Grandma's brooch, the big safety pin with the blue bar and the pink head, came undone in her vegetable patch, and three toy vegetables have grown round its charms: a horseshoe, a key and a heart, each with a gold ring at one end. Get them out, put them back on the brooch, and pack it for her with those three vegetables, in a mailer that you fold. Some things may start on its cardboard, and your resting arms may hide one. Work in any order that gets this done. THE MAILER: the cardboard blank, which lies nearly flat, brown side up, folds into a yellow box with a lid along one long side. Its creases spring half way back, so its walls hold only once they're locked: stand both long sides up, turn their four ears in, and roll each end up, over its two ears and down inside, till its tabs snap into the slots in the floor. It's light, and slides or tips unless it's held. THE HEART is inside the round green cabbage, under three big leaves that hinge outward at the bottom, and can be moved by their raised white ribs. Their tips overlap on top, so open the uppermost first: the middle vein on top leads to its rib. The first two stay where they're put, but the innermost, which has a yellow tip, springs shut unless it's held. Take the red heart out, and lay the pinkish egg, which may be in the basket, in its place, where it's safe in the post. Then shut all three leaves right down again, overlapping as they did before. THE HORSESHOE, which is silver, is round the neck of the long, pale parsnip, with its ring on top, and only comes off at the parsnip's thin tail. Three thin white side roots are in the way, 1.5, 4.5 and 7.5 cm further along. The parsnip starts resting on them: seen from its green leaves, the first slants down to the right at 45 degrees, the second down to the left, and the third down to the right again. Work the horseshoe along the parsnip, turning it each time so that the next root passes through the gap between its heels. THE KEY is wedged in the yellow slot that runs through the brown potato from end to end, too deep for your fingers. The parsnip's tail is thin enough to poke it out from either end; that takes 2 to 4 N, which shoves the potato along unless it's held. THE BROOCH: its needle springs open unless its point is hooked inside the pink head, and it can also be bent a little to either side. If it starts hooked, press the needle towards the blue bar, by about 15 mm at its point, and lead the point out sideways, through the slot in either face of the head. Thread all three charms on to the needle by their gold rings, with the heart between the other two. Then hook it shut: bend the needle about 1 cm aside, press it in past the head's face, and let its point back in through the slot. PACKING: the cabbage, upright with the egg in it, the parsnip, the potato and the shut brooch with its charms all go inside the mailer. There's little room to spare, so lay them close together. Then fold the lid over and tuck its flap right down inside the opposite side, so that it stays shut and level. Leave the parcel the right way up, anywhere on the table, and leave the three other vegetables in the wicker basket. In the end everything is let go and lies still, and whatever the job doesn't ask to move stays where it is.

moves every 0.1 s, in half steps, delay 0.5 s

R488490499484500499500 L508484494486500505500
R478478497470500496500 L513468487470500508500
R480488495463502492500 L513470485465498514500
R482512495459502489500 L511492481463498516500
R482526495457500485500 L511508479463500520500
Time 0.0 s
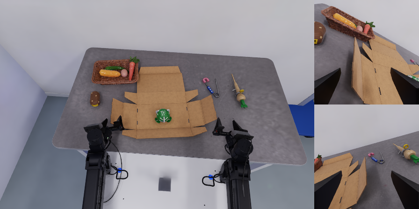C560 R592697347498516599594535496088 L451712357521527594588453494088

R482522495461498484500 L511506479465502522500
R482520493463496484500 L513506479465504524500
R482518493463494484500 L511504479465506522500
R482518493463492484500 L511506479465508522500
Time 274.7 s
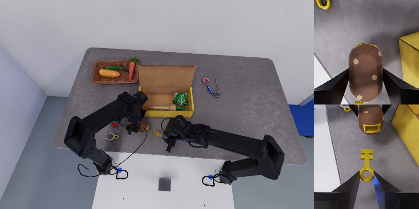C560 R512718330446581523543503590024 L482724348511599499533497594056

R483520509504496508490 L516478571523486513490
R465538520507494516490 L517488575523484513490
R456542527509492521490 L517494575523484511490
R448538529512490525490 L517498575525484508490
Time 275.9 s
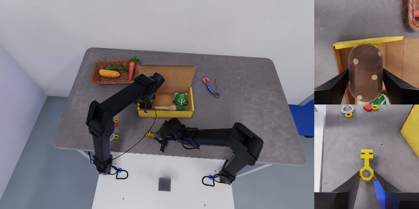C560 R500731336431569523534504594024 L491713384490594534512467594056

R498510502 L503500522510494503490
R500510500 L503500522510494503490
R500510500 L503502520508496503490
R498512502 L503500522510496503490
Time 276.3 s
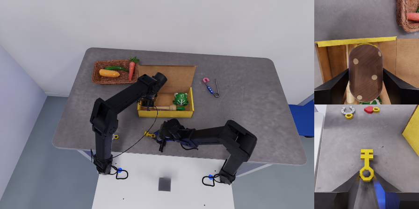C560 R498733336429566523533502594024 L492715389486591539508462592056

R498510502 L503498520510496503490
R498506502 L501496514508496501490
L501494510
L500494508
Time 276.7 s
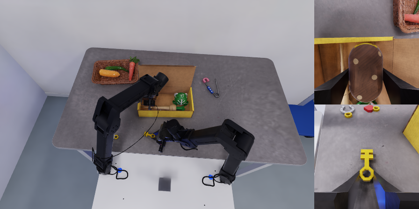C560 R498735337429566523533502594024 L493717393484589542506459591056

L498494506
L498494506
L498494506
L498494506
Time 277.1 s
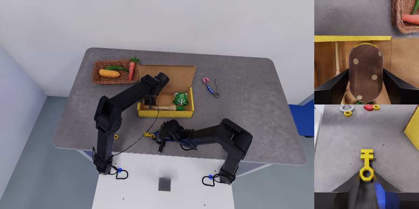C560 R498736337428566523533502594024 L493718394483588544504456590056

R502502500 L498494506
R502502500 L500494506
L500496506
R504502500 L500496504
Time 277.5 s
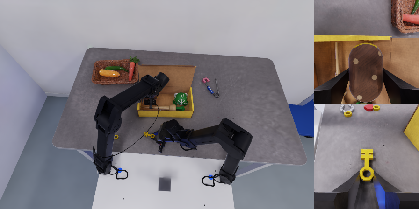C560 R497736337428565523533502594024 L493718395484588544504456590056

R502502500 L500496504
L500496504
L498496504
R502502500 L498496504
R502502500 L500496504
R502502500 L500496504
R502504500 L500496504
R502502500500500500514 L499518516
R502502500500500500512 L500538528
R502480500500500500510 L498546530
R502460500 L498536524
R500450502 L501526518
R498464502 L503516512
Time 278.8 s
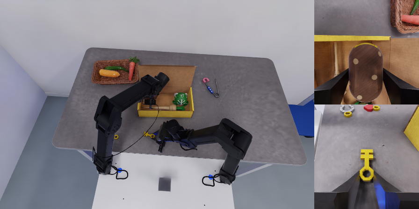C560 R497736337428565523533502594024 L493718395483588545504455589056

R498486500 L501520510500500500490
R498492502 L501522510
R494490502 L501522510502500498490
R494490502 L502520508
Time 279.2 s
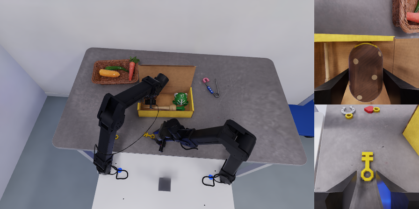C560 R498732337428566523533503595035 L493725400483587545503454589056

R494490502 L502518508
R494490502 L500518506
R494490502 L498518504
R494490502 L500518506
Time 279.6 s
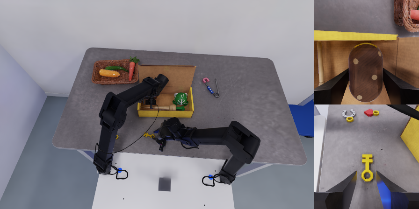C560 R498730336429567522533503594035 L493728401483587546503454589056

R494490502 L500512504
R496492502 L500506502
R498496502
hold
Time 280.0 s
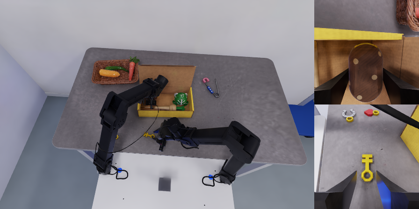C560 R498730336429567523533503594035 L494731403483587547502453588056

hold
hold
R521484517498504498500 L500502500498502500514
R540470532496510494500 L500502500498502500510
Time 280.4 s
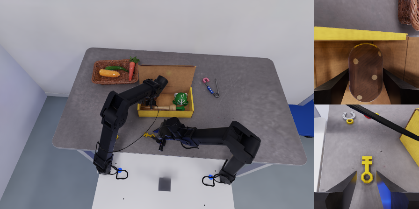C560 R498729337428566523533502595035 L494732403483587546502453588056

R553462539494512492500 L500502500500500500509
R567460542489514491500 L501474490
R577456547485516489500 L501444480
R581452551485518489500 L502410468
R583452549483518489500 L500394462
